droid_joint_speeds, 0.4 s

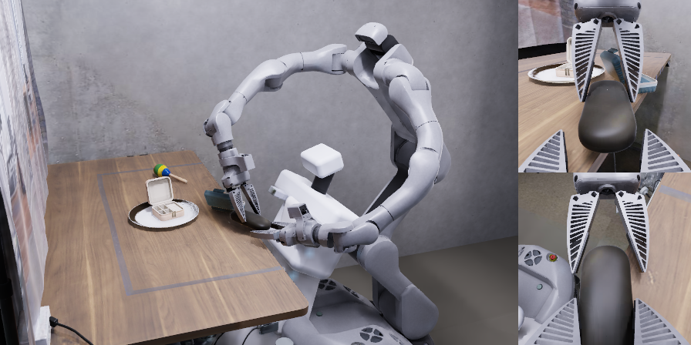R joints 38 -5 -125 -47 54 3 63, 517 95 62, -21 42 -88, 90 44 0, 60. L joints 47 49 27 -68 -40 -24 -56, 491 156 30, 44 -86 -26, -89 -45 0, 85. Camera 1062 1688 834, -32 -88 -34, -94 34 0

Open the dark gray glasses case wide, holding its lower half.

[0.00, 0.00, 0.00, 0.00, 0.00, 0.00, 0.00, 0.54, -0.01, -0.01, 0.01, 0.00, 0.01, 0.01, 0.01, 0.28]
